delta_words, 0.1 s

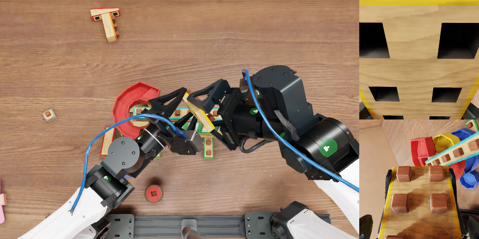R 55 574 200, -74 60 31, 47 78 -41, 85. L 29 608 234, 67 -4 74, 49 77 -40, 63. Camera 910, 2 95 31, 100 -2 0

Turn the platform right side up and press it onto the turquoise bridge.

R down 1 away 1 tipaway 0 close 4 L right 0 close 41
